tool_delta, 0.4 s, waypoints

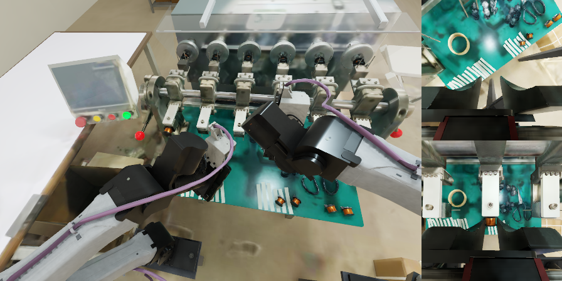R 135 455 280, 15 65 75, 98 0 -20, 26. L -38 497 208, 52 71 48, 68 -1 -73, 46. Camera 680, -8 83 56, 100 10 0

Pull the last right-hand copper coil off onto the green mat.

R490502493500499497480 L498500501500500500501
